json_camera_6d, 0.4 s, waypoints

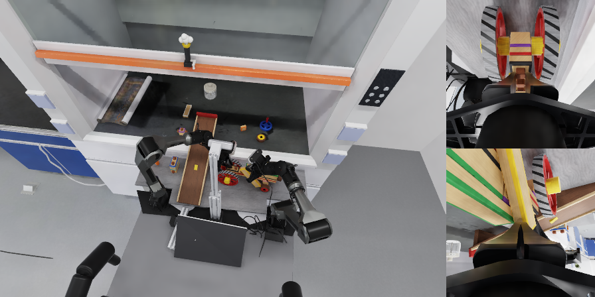R 120 94 1153, -57 6 82, -62 62 -47, 0. L 33 83 1221, 54 61 57, 24 -77 60, 13. Camera 1108, 1 -58 -82
{"right": {"position": [0.120, 0.094, 1.153], "rotation": [0.541, 0.780, 0.314, -0.622, 0.623, -0.474], "gripper": 0.000}, "left": {"position": [0.033, 0.083, 1.221], "rotation": [-0.807, 0.187, 0.560, 0.236, -0.766, 0.598], "gripper": 0.013}}

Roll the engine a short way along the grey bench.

{"right": {"position": [0.124, 0.112, 1.157], "rotation": [0.553, 0.788, 0.271, -0.605, 0.603, -0.520], "gripper": 0.000}, "left": {"position": [0.056, 0.084, 1.213], "rotation": [-0.794, 0.209, 0.571, 0.230, -0.766, 0.601], "gripper": 0.000}}
